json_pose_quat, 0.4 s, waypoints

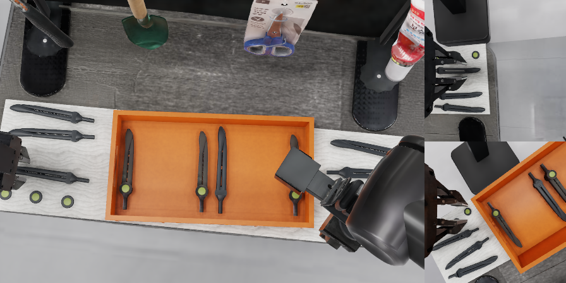R 375 -212 49, 1 -1 -100, 85 -53 1, 31. L 418 305 45, 5 0 -100, 100 -7 5, 25. Camera 298 -21 950, 21 2 -98, 9 -100 0
{"right": {"position": [0.375, -0.212, 0.049], "rotation": [0.005, 0.874, 0.486, 0.001], "gripper": 0.031}, "left": {"position": [0.418, 0.305, 0.045], "rotation": [0.017, 0.731, 0.682, 0.017], "gripper": 0.025}}

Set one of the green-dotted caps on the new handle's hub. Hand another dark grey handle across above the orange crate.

{"right": {"position": [0.372, -0.212, 0.017], "rotation": [0.003, 0.874, 0.486, -0.002]}, "left": {"position": [0.419, 0.305, 0.019], "rotation": [0.002, 0.726, 0.687, 0.002]}}
